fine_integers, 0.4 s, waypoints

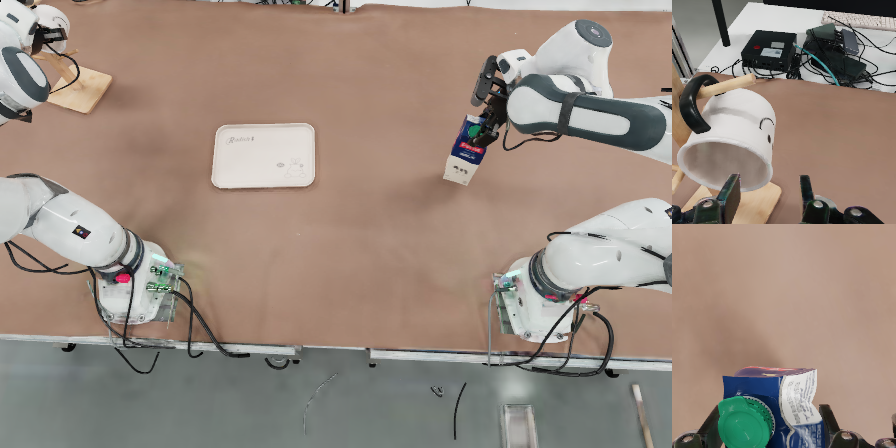R 322 -340 236, 9 24 -97, 95 -32 0, 65. L 522 747 302, 76 15 -64, 19 -98 0, 43. Camera -274 -20 1086, 37 2 -93, 5 -100 0
32218,-33989,23637,-24168,-17363,-3214,6538,52179,74695,30181,-27559,-2606,-13008,4262

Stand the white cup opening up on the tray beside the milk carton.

33079,-25406,23302,-23517,-18144,-3083,6484,56372,75756,26433,-27571,-2625,-13023,4259
